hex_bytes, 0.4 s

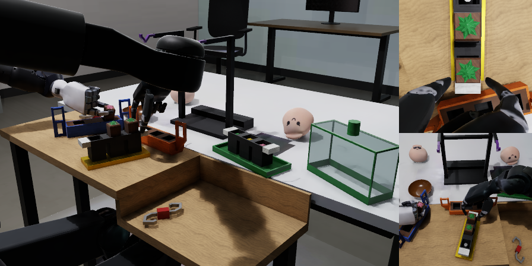R -156 342 979, -20 97 -14, -51 2 86, 45, tips -3 90 170, -5 152 186, -15 93 120, -33 96 122, -55 97 119. L -268 352 1162, 87 29 40, 36 16 -92, 26, tips -1 110 159, 0 159 167, 8 104 106, 27 105 107, 46 109 110. Camera 418, 0 34 94, 100 1 0

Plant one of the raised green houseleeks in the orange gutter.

8008008008008008006D38008008008008008008008008008008008008008008007D87F38037F38197E3D41800800800800800800800800800800800800800800800
